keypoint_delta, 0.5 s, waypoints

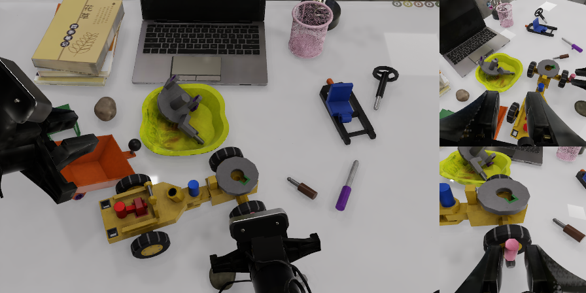R 59 662 298, -11 48 87, 98 -10 18, 20. L -176 440 321, 54 57 62, 66 16 -73, 24. Camera 726, 0 83 56, 100 0 0

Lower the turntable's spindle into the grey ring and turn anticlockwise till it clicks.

R503498482502499501494501499 L499500501499499500506501495
